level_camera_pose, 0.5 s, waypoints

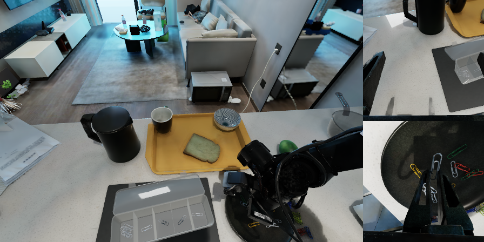R 198 493 130, -5 100 3, 38 -1 93, 7. L -285 288 -23, 7 26 96, 99 8 -9, 101. Camera 573, 0 74 68, 100 0 0
R549623282495600503538499593007 L429572244507526596599508491101

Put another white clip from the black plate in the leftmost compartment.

R503615276475596511529496596000 L429573244507526596599507490101
